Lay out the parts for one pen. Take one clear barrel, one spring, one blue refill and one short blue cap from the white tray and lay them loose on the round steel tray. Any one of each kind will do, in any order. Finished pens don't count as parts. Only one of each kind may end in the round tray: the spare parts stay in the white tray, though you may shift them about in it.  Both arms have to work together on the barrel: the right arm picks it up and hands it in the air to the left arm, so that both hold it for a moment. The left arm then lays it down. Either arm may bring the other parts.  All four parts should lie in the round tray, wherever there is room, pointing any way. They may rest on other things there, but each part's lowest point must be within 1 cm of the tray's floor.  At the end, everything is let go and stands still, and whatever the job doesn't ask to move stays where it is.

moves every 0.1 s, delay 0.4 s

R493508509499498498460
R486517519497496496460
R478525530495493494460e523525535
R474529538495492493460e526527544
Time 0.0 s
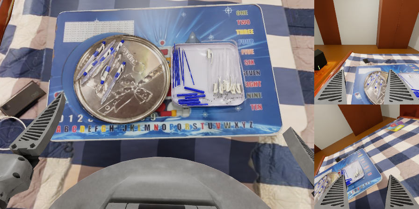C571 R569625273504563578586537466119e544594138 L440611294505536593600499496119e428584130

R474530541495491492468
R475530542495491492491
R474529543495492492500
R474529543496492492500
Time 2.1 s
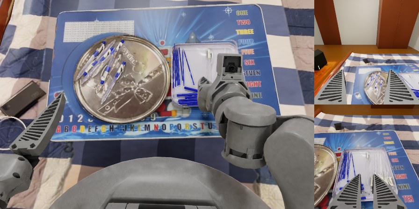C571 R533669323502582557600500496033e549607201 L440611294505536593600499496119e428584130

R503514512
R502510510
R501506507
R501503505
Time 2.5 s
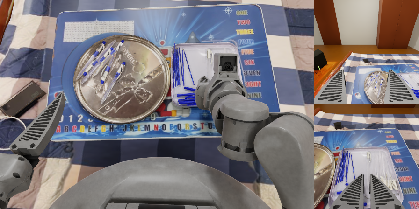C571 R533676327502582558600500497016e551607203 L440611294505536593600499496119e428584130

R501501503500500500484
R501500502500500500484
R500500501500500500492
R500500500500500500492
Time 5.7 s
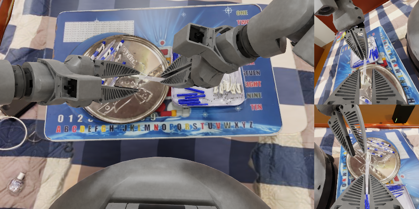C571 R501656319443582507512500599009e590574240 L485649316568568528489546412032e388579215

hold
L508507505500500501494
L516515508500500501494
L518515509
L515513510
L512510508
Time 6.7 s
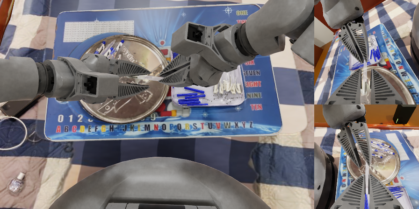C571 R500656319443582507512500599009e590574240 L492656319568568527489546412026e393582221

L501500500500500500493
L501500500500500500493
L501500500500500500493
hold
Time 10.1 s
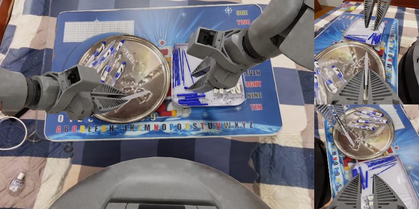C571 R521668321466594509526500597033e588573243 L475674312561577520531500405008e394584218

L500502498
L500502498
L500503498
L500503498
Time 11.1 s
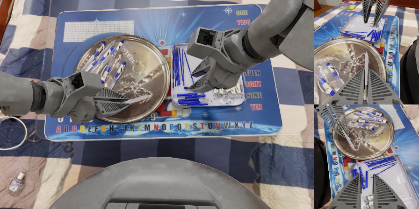C571 R521668321466594509526500597033e588573243 L476678311561577519531499405008e395585218

R494520501500500500480 L500500500500500500519
R490523500500500500492 L494489497500500500516
R490521500 L487479495
R491516500 L475470488
R493513500 L468467482
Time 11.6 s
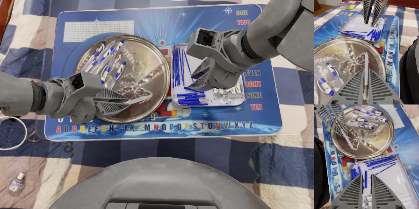C571 R520672322467594510527500596011e586574243 L476678311561577519531499405023e394585217

R494508500 L462471476e469470476
R496505500 L460476472e470466475
R497502500 L456479474
L460480474
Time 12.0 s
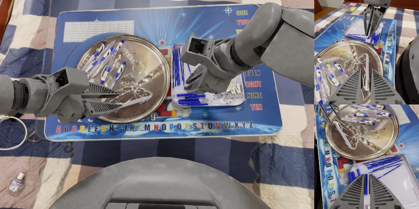C571 R518679322467594510527500596013e582577243 L467666308562576520531500405025e388580212

L469485475
L475488478
L484491483e489474490
L489494486e491475495
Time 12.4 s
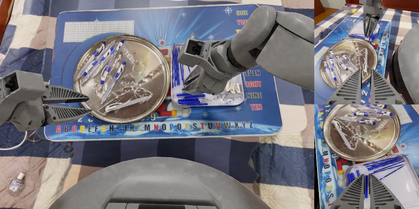C571 R517680322467594510527500596013e581577243 L451655301561576521531501405025e378569203

L492498493
L497499497
hold
L501498500
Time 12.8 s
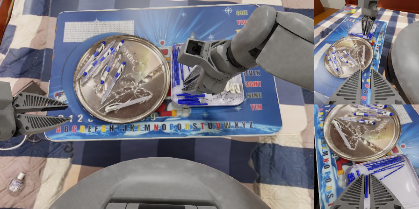C571 R517680322467594510527500596013e581577243 L443651295561576519531499405025e374561198

L501498501
L501498501
hold
hold
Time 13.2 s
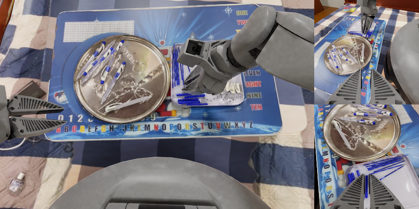C571 R517680322467594510527500596013e581577243 L442651294561577519531499405025e373559198

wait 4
R499501499500500500487
R499501499500500500487
hold
hold
R499493499
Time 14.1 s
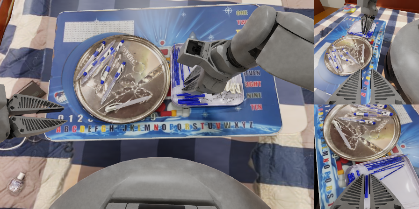C571 R517680322467594510527499596005e581577243 L443651294561577519531499405025e373559198

R499486499
R495475501
R491469502
R491472503
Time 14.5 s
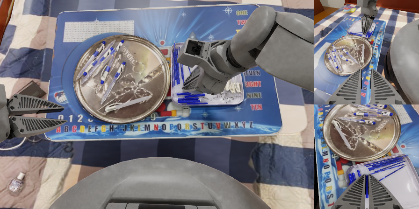C571 R517680322467594510527500596005e581577243 L443651294561577519531499405025e373559198

R493478502
R496487502
R497493502
R498496501
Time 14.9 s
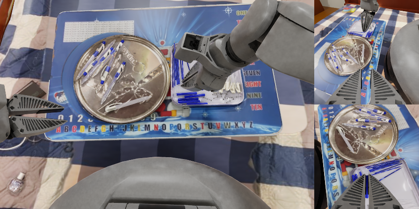C571 R515671322468594509526499596005e582575244 L443651294561577519531499405025e373559198

R498496501
R498496501
R499497500
hold
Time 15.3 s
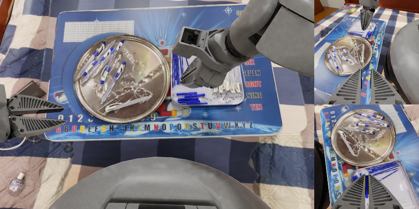C571 R514669322468594510526499596005e583573245 L443651294561577519531499405025e373559198

hold
hold
hold
R488497501501501500496
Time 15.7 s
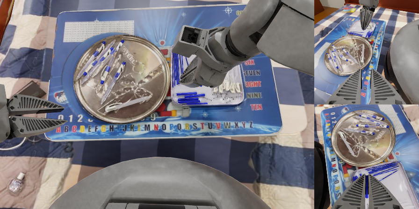C571 R514668322467594510527499596005e582573245 L443651294561577519531499405025e373559198

R477494502503502499496
R459496502506504498496
R448500501507505498496
R445508498507504498496
R447513497507503498496
R458518498505503498496
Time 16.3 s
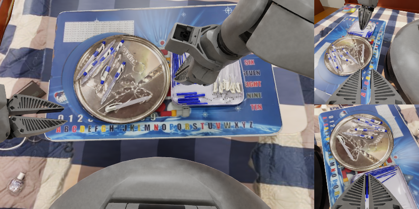C571 R507665325469594516531494595005e577575246 L443651294561577519531499405025e373559198

R466521497503503499496
R481522498
R492523497
R498519500
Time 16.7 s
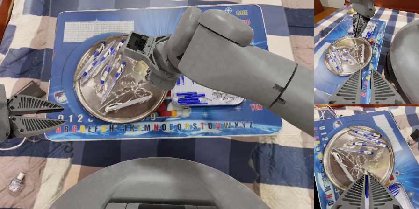C571 R487669326473593526536484592005e563580245 L443651294561577519531499405025e373559198

R499516499
R499509499
R500505499
R500503500
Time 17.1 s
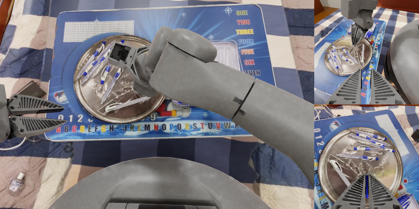C571 R483676326474593528538483591005e556584243 L443651294561577519531499405025e373559198

R500503500
R500503500
hold
hold
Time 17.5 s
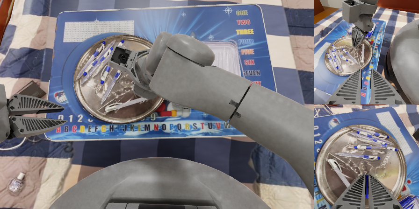C571 R483678326474593528538483591005e555584243 L443651294561577519531499405025e373559198

hold
hold
R500500500500499500516
R500500500500500500516
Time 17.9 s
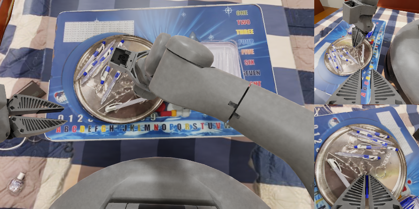C571 R483679326474593528537483591005e555584243 L443651294561577519531499405025e373559198

R501499500500500500513
hold
hold
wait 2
R502486499
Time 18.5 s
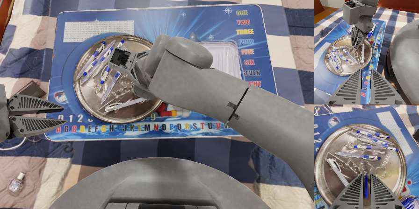C571 R483679326474592528537482591019e555584243 L443651294561577519531499405025e373559198

R504472499
R522467499499500502515
R540471494498500503515
R556483493497501503509
R560492491497501504500
R561499490497501504500
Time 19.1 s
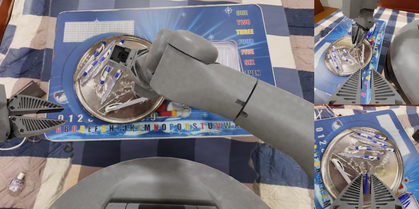C571 R485671324472592526536485592025e562583243 L443651294561577519531499405025e373559198

R561501488496501504500
R559503488496501504500
R558504490497501503500
R549506491497500503500
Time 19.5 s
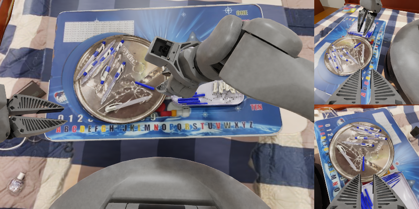C571 R506666320467592522538491592034e582580239 L443651294561577519531499405025e373559198

R541506492498500503500
R530505495
R521505496499501501500
R510502499
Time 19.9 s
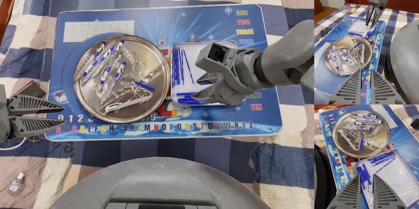C571 R527667314463591518538498592034e598576231 L443651294561577519531499405025e373559198

R504501501
hold
hold
hold
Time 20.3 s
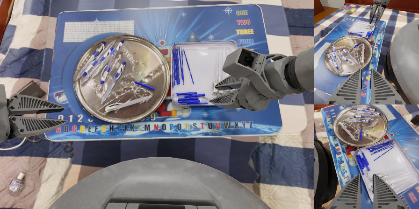C571 R536669312461591517539500592034e604575226 L443651294561577519531499405025e373559198

R495508502500500500475
R491518503500500500475
R489522503500500500491
R490522502500501500505
R492518502
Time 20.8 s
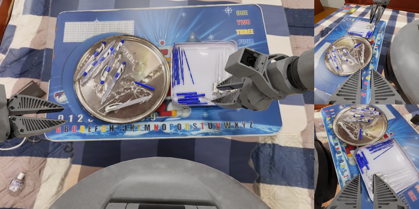C571 R535669313461590517539500592019e603575226 L443651294561577519531499405025e373559198

R493515500
R496510501
R497507501
R499504500
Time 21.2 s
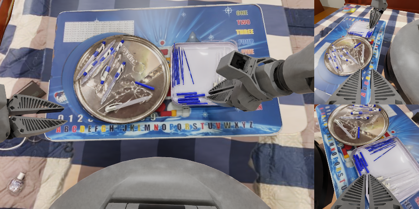C571 R532677314461590517540500591007e599578227 L443651294561577519531499405025e373559198

R499502499
R500502499
hold
hold
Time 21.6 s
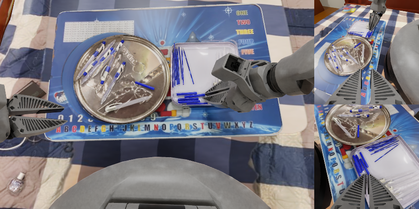C571 R531679315461590517540500591007e597580228 L443651294561577519531499405025e373559198

hold
hold
hold
hold
R500501500
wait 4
R501501500500500500493
R501501500500500500493
hold
hold
R501494500
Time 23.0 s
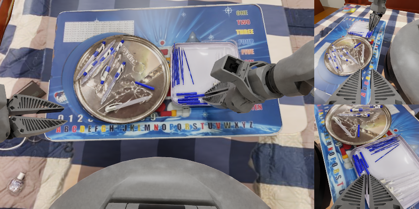C571 R531680314461590517540500592001e597580228 L443651294561577519531499405025e373559198

R500486500
R497476502
R493468506
R494472506
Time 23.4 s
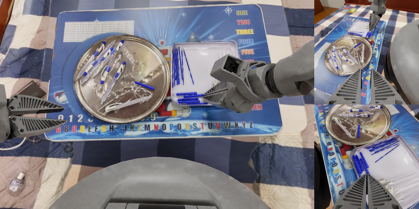C571 R530679314461590517540500592000e598579228 L443651294561577519531499405025e373559198

R496478506
R498488504
R499493503
R499496502
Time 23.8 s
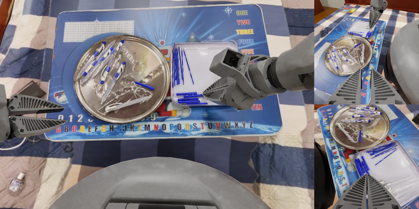C571 R529671315461591517540500592000e599577229 L443651294561577519531499405025e373559198

R499496502
R499496502
R499496501
R499497501
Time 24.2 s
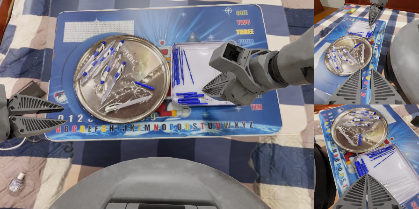C571 R528669315461591517540500592000e599576230 L443651294561577519531499405025e373559198

hold
hold
hold
hold
R506500498498499495534
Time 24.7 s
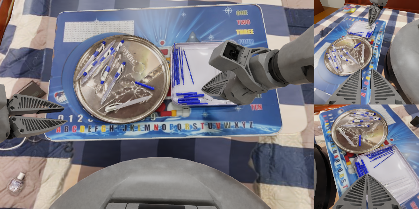C571 R528668316461590517540500592000e598576231 L443651294561577519531499405025e373559198

R510501496496499491534
R511500497496499489523
R511499498497499488500
R508499499498499491500
R505498501498499494500
R503500501499499497500
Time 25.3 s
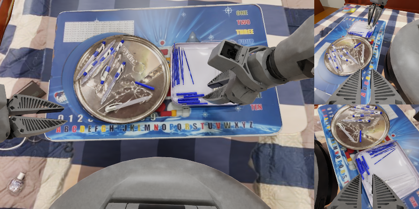C571 R531668313470595512539501592033e596574234 L443651294561577519531499405025e373559198

R501500502
hold
hold
hold
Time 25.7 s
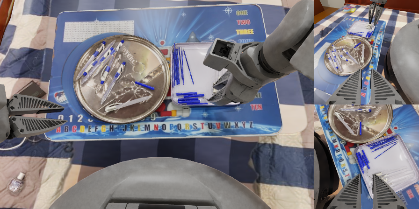C571 R534668313478597508538501592033e593572239 L443651294561577519531499405025e373559198

hold
hold
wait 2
R498511500500500500476
R495521501500499500476
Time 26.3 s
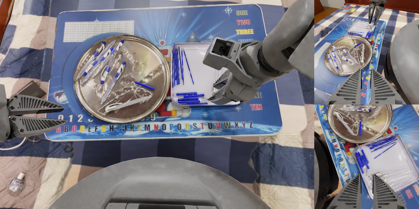C571 R534668313479597509538500593033e593572239 L443651294561577519531499405025e373559198

R493525499500498500491
R493522500
R495518500
R496516499
R494509500
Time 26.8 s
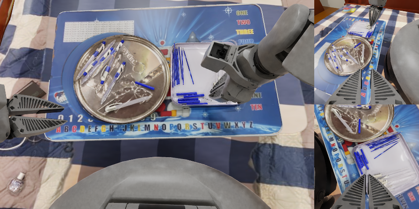C571 R533674314479597509537500593007e591574239 L443651294561577519531499405025e373559198

R492504501
R494502501
R498502500
R500502500
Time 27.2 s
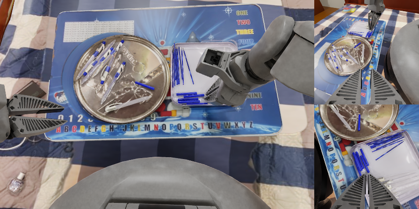C571 R531679314479597509536500593008e588576239 L443651294561577519531499405025e373559198

hold
R500502499
R501502499
R501502499
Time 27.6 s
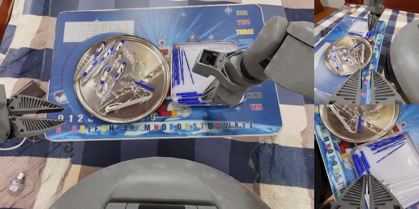C571 R530680315478597509536500593008e587577240 L443651294561577519531499405025e373559198

R501502499
R501502499
R501502499
R501501499
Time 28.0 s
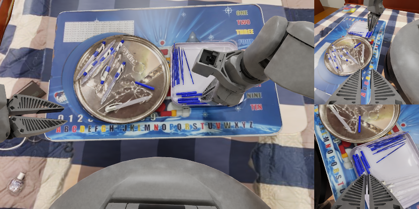C571 R530680315478597509536500593008e587577240 L443651294561577519531499405025e373559198

R502500499
R503500498
R503500498
R502501498
R501503498
R501503498
R501502498
R501502498
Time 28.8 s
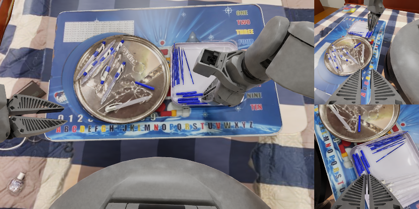C571 R530680315478597509536500593008e587577239 L443651294561577519531499405025e373559198

R501502498
R501502498
R501502498
R501502498
R501502498
R501500498
R501497498
R501497498
R501498498
R502500498
R502501498
R501502498
R499504498
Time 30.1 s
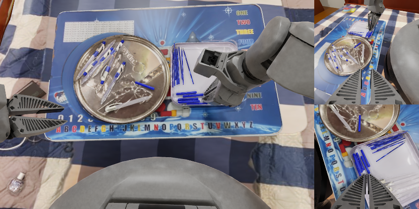C571 R531679314479597509536499593008e588577239 L443651294561577519531499405025e373559198

R500504498
R499503498
R499501498
R499501498
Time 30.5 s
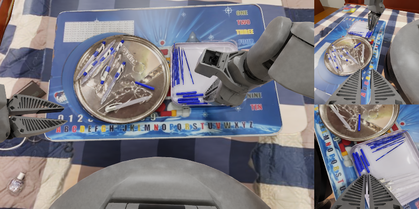C571 R531680314479597509536499593008e588577239 L443651294561577519531499405025e373559198

R499501498
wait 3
R499501498499500500493
R499501498499500500493
hold
hold
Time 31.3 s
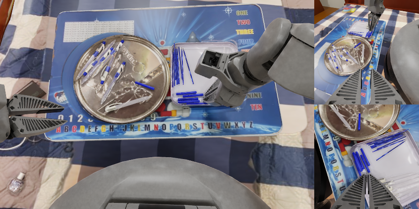C571 R531680314479597509536499593008e588577239 L443651294561577519531499405025e373559198

R499493499
R499486500
R496476502
R493470503
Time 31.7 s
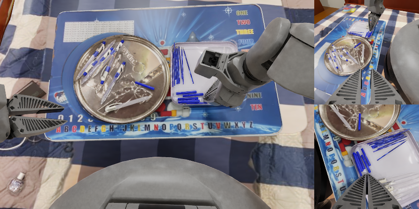C571 R531680314479597508536500593001e588576239 L443651294561577519531499405025e373559198

R493473504
R494479504
R497488502
R498494501
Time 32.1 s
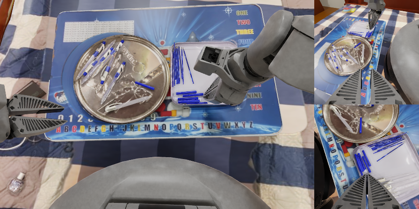C571 R530673314479597508536500593001e589574241 L443651294561577519531499405025e373559198

R499497500
R499497500
R499497500
hold
